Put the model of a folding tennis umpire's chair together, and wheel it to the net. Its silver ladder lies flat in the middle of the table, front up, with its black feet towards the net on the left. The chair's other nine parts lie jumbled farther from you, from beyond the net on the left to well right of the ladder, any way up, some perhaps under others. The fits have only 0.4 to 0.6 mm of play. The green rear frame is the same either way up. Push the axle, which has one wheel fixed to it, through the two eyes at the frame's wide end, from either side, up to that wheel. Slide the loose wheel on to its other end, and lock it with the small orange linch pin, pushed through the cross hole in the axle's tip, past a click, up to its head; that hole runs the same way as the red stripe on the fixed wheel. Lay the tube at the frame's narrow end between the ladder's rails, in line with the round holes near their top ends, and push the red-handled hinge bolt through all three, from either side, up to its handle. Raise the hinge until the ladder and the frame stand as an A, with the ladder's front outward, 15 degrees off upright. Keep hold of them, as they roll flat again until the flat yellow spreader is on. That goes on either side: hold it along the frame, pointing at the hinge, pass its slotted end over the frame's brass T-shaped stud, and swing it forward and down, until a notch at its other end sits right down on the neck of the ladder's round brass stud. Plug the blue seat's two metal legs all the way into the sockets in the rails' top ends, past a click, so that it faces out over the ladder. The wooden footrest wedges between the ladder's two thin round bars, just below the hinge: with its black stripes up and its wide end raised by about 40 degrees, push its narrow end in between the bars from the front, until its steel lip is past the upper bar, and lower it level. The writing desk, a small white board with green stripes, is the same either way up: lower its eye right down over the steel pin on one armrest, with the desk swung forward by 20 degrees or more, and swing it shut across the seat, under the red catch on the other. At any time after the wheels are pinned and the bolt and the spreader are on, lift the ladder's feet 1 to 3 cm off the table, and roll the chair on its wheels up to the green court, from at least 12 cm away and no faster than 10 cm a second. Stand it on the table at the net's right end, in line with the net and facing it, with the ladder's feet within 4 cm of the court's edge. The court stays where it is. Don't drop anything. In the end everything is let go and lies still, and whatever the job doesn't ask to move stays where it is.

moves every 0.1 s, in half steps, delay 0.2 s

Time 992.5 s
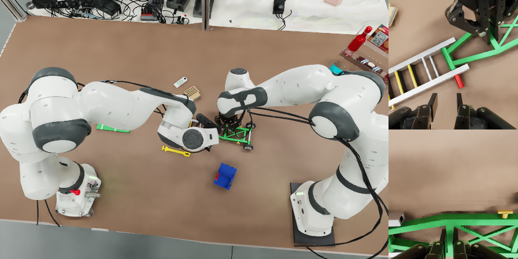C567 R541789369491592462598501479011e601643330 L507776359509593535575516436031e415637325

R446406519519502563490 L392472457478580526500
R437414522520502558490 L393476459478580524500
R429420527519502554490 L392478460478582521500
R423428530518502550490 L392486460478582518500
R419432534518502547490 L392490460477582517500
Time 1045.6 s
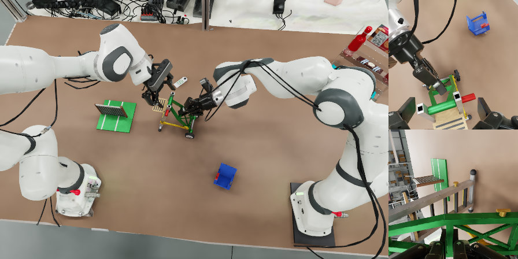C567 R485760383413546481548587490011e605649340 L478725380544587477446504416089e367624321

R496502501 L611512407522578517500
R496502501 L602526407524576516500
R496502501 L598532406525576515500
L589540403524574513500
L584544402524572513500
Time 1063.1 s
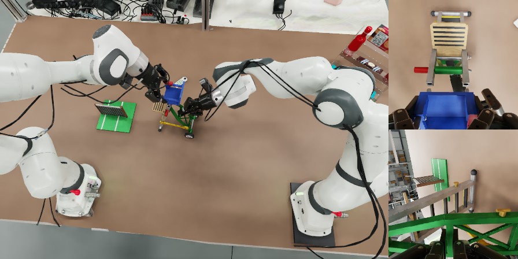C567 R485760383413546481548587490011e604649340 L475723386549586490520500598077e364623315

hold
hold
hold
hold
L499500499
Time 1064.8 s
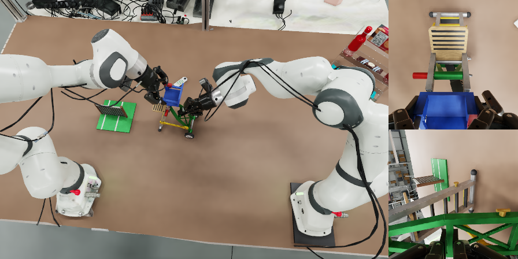C567 R485760383413546481548587490011e604649340 L475726386551585490521499598077e364623315

L490536501500500508490
L493530501500500508490
L493526501498500507490
L493526501498500507490
L493526501498500507490
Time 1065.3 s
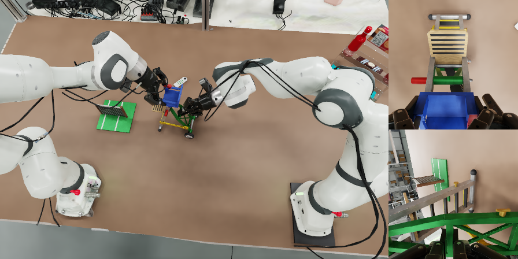C567 R484760383413546481548587490011e604649340 L474729386550586491520499598077e365623315

L493526501498500507490
L493526501498500507490
L493524501498500507490
L494518500
L496514499
L496514499
L497506500500500503514
L500498500500500500512
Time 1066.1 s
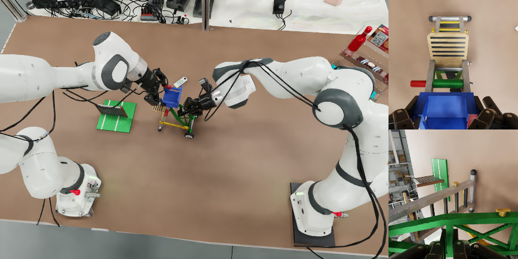C567 R484760383413546481548587490011e604649340 L473730386550586490520499598077e366623316

L500498500500500500512
L501496501500500500506
L490466507
L477440508
L461434535511518500500
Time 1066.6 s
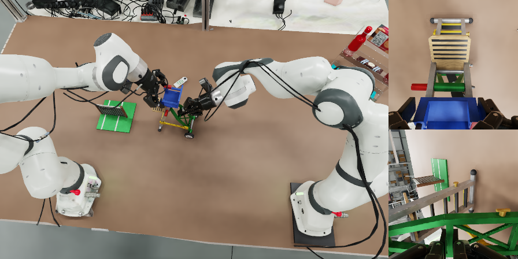C567 R484760383413546481548587490011e604649340 L473732386549587490520500598089e366623316

L448432559518534502500
L449452583527554502500
L457476597531566503500
L477500603534574506500
L494518606535576511500
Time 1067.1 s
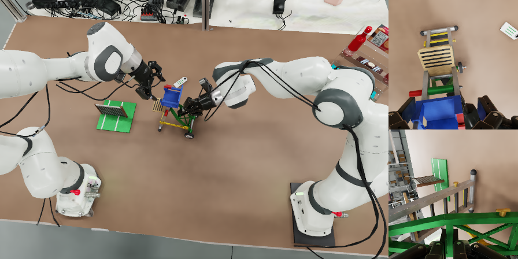C567 R484760383413546481548587490011e604649340 L466726394546588491537490593089e365623316

L512530608535578513500
L522536606534580515500
L529542605532582513500
L531546607531582515500
L534550604528582515500
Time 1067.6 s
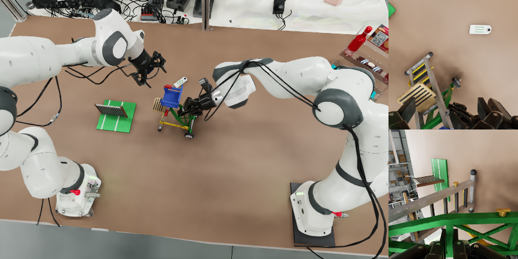C567 R484760383413546481548587490011e604649340 L464732410538592492574475562089e376624325

L536552604528582515500
L538558600525582515500
L538562600525582515500
L538568597522582515500
L541570594521582516500e576572582
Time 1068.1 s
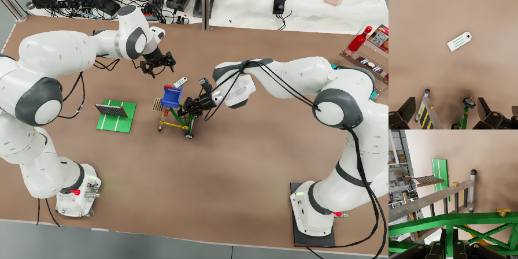C567 R484760383413546481548587490011e604649340 L468744426526596494596475512089e396631336

L547574589518582516500e571578582
L551576587517582517500
L562580582517582517500
L574582576517582517500
L579596565512574516500
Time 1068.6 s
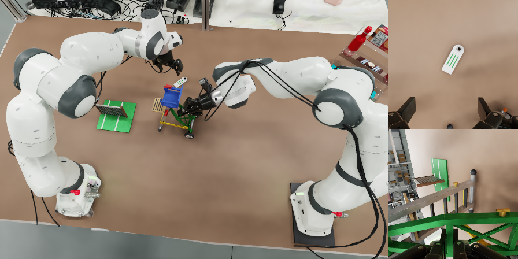C567 R484760383413546481548587490011e604649340 L474760439513599498590487459089e411643348

L577606559510564513500
L556576549507542507500
L535542542504524501500
L519506534501510499500
L512480527
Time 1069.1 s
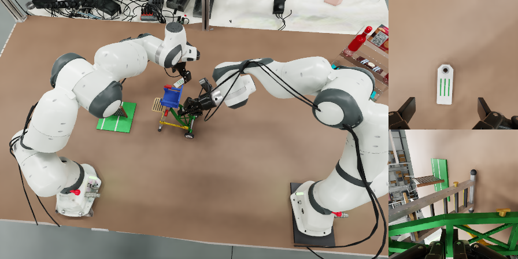C567 R484760383413546481548587490011e604649340 L485780446502600502567500426089e422659356

L510472521
L507474516
L504482507
L500490500
L499496496
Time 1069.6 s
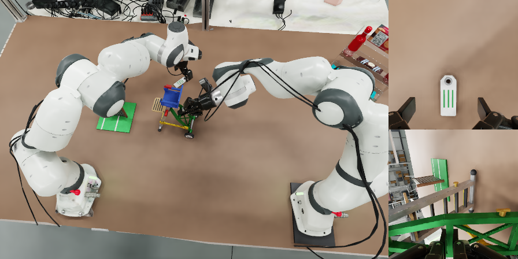C567 R484760383413546481548587490011e604649340 L487780450503600503564500424089e423663358

L499498493
L500500494
L499500496
hold
hold
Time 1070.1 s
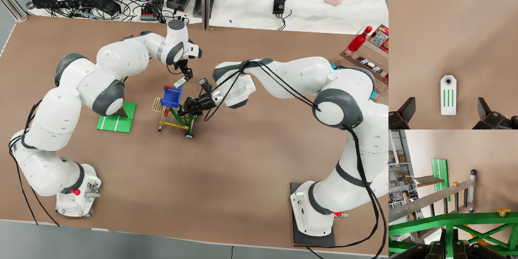C567 R484760383413546481548587490011e604649340 L487779450504600502564499423089e422663359

hold
L499498499501500501460
L499498499501500501460
L499498499501500501463
L499498499500500500472
L500498497500498500481
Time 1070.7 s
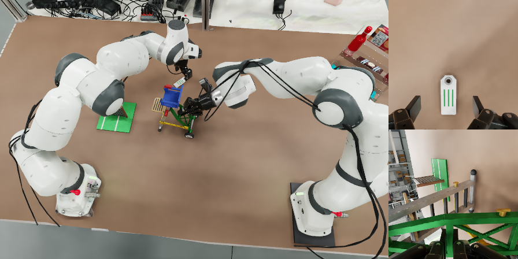C567 R484760383413546481548587490011e604649340 L487779450503600502564499423072e422663359

L500498497500498500490
hold
hold
hold
hold
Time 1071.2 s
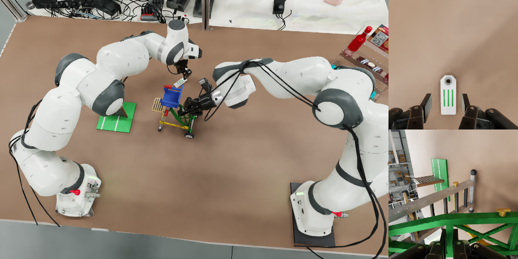C567 R484760383413546481548587490011e604649340 L487779450503600502564499423048e422663359

hold
hold
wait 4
L500520500
L500536500
L501540501
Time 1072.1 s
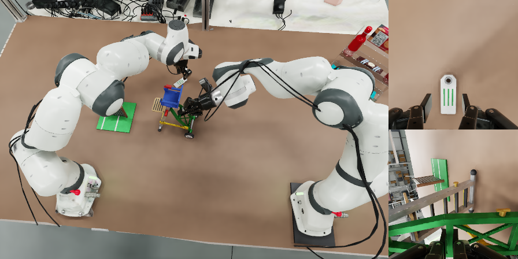C567 R484760383413546481548587490011e604649340 L487779450503600502565500424048e423663359

L506546506
L513548510
L515548513
L518538513504502496500
L520534514504502496500
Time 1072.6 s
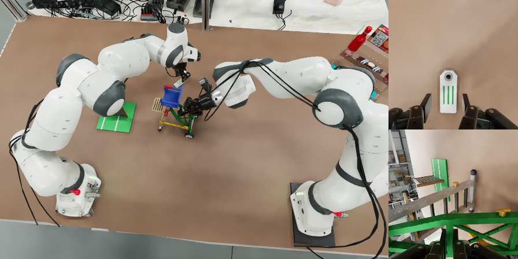C567 R484760383413546481548587490011e604649340 L485784448501600501565500424048e423663359

L520532514503502494500
L520534514503502494500
L520532514503502494500
L520532514503502494500
L520532514503502494500
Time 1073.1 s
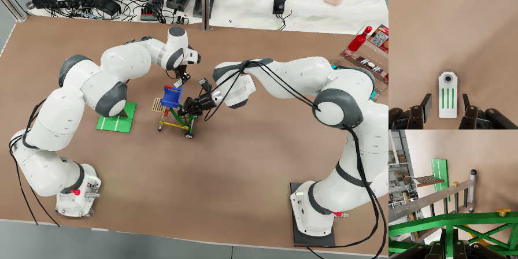C567 R484760383413546481548587490011e604649340 L485787448501600501565500424048e424665360

L522528515503502494500
L522524515503502494500
L522520515503502494500
L522518515503502494500
L522518515503502494500
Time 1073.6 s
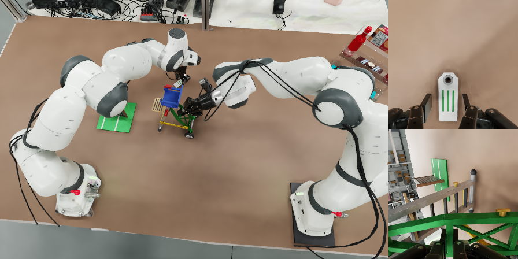C567 R484760383413546481548587490011e604649340 L484789448500600501565501424048e424666360

L520516514
L514512512
L508508511
L503502509
L500498506
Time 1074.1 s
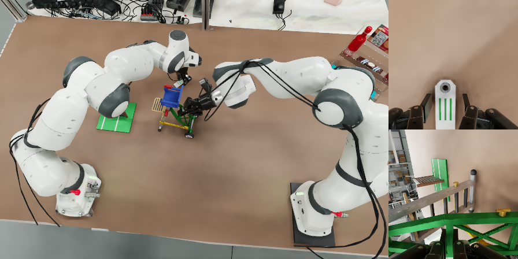C567 R484760383413546481548587490011e604649340 L487792449502600503565501424048e425668361

hold
hold
L499498496
L500498494
L499498496
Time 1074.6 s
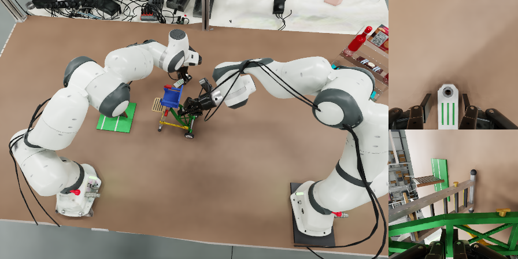C567 R484760383413546481548587490011e604649340 L487792450503600503564500423048e425669362

L499498496
L497498497
L497498497
L497498497
L497498497
L497498497
L497498497
L497498497
L497498497
L497498497
L499498499500500500460
L499498499500500500460
L499498499500500500460
L496500499500500500465
L496500499500500500471
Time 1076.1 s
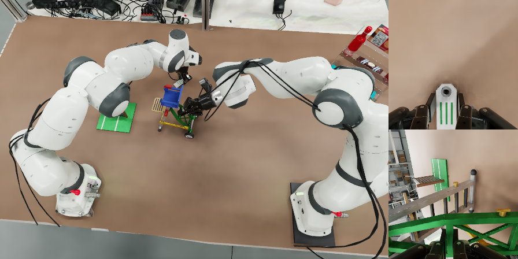C567 R484760383413546481548587490011e604649340 L488792450503600503564500423033e425669361

L496500499500500500471
L496500499500500500471
hold
hold
hold
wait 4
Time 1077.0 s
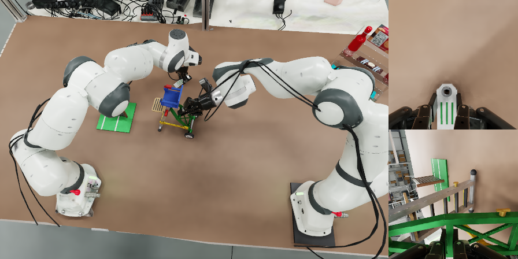C567 R484760383413546481548587490011e604649340 L487791450503600502564500423030e425669361

hold
L503476503
L503452503
L506410492500512500490
L506374477501524501490
L506346458501542504490
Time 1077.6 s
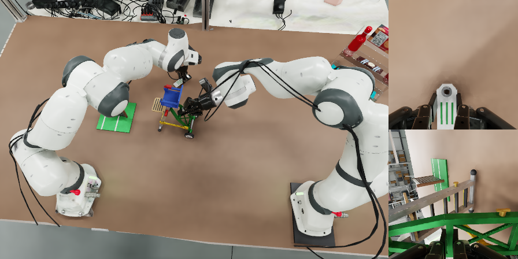C567 R484760383413546481548587490011e604649340 L487789450504600503564500423030e424667361

L502332442503554506490
L498330426501564507490
L494334416501570507490
L489342408501574507490
L485348404503578506490
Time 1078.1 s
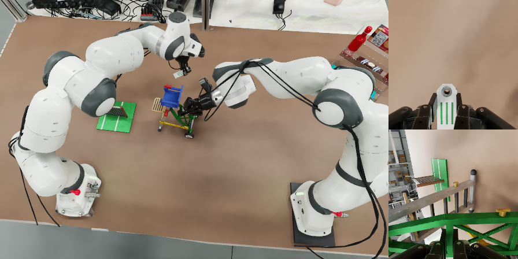C567 R484760383413546481548587490011e604649340 L490762444505600502539500408030e418653353

L476354398503582506490
L471358395503584506490
L462366392504586507490
L458372390504586507490
L451384389506586506490
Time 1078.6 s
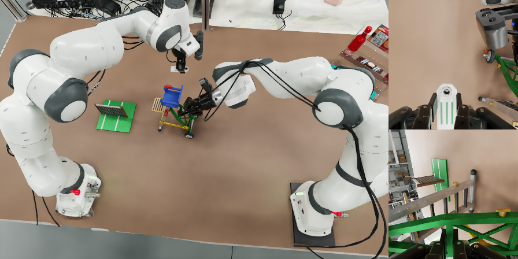C567 R484760383413546481548587490011e604649340 L489734426504600500489500401030e406637341

L445392389506588506490
L438406390506588506490
L433416390506586506490
L428434391507586504490
L424448393507586504490
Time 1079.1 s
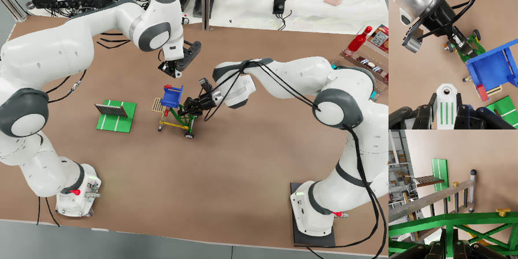C567 R484760383413546481548587490011e604649340 L482714405502600498438500422030e390627328

L425478403506580503490
L428504411506574503490
L447530445507550502490e447496448
L469544474508528503490e475498468
L490532501508512500490
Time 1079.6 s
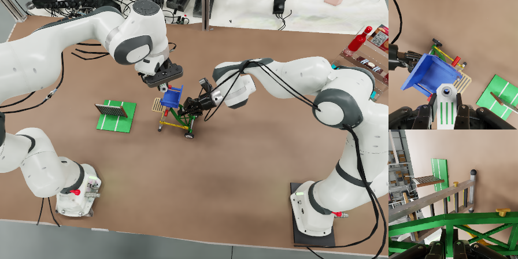C567 R484760383413546481548587490011e604649340 L470709384501600496407499463030e374623316

L501516516508504500490
L507500521507502499490
L508490523507500499490
L510486521507500499490
L510486521507500499490
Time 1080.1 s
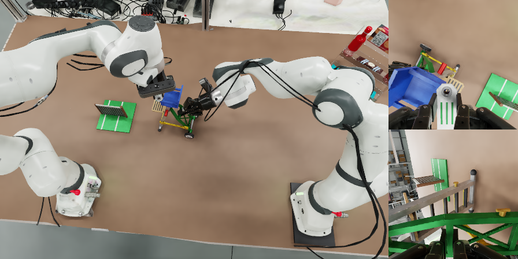C567 R484760383413546481548587490011e604649340 L466715380499600497404498472030e371623312

L510486519507500499490
L507488516
L505490511
L504494507
L503498503
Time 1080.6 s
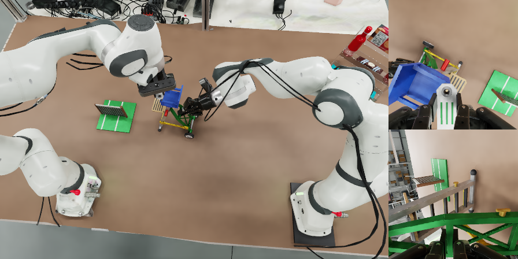C567 R484760383413546481548587490011e604649340 L467714382501600499404501472030e371623312

hold
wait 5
L503506500500498506490
L504508501501496510490
L504508501501498510490
L504508501501498507490
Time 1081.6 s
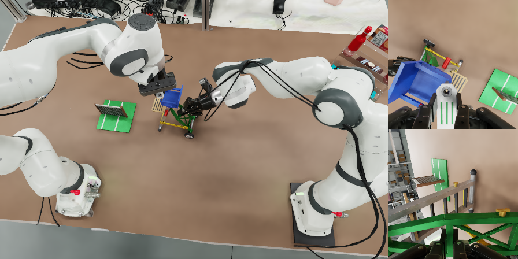C567 R484760383413546481548587490011e604649340 L467714383500600501404500472030e372623312

L503506500
L500506500
hold
hold
hold
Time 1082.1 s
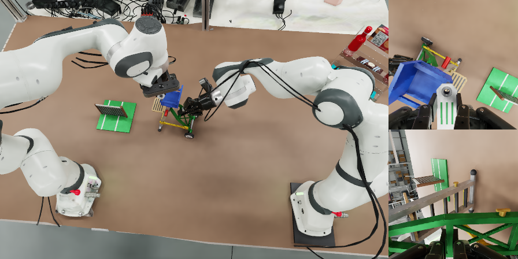C567 R484760383413546481548587490011e604649340 L468715383496600502404497471030e374623313

hold
L499502499
L499504499
L499508499
L499510499
L499512499
L499514499
L499518499
L499522499
L499524499
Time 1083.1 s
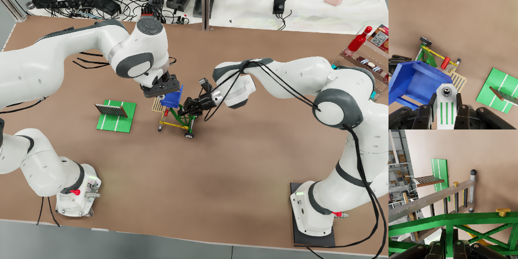C567 R484760383413546481548587490011e604649340 L468717383496600501404496471030e375623314

L499528499
L499524499
L499524499
L497524500
L497520500
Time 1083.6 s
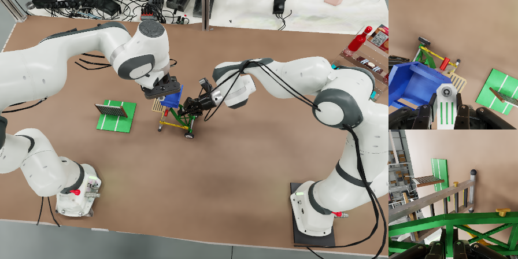C567 R484760383413546481548587490011e604649340 L468719383495600500405495471030e376623315

L497516500
L497512500
L499508499
L499508499
L499508499
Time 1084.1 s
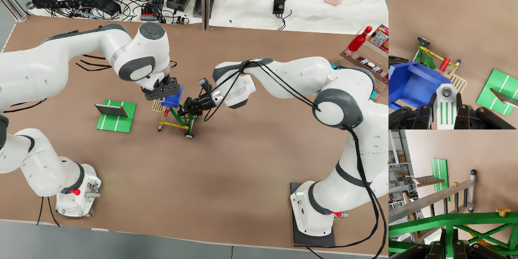C567 R484760383413546481548587490011e604649340 L468721383495600500404495471030e376623315

L499508499
L499508499
L499508499
L500506500500510497490
L500506500500520497490
L503506500500530497490
L503506500500536497490
L504506499501538499490
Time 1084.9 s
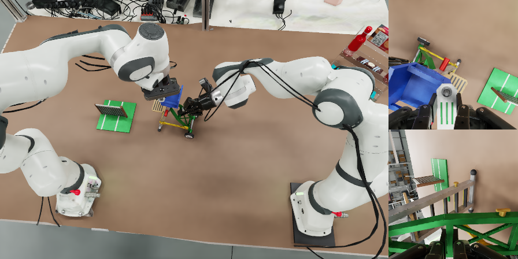C567 R484760383413546481548587490011e604649340 L468721383495600501403496475030e376623315

L506504500501540499490
L506504500501540499490
L506504500500540497490
L506506497500540497490
L506506497499540499490
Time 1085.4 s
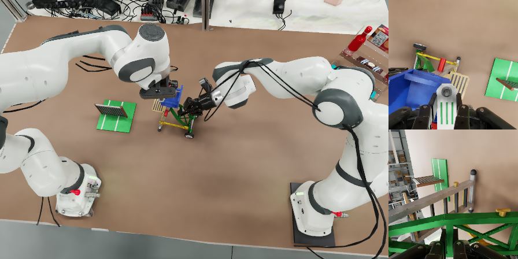C567 R484760383413546481548587490011e604649340 L468721383496600502400496495030e376623315

L506506497499540499490
L506506497499540499490
L504506499499530499490
L503506497499520499490
L501504499499514499490
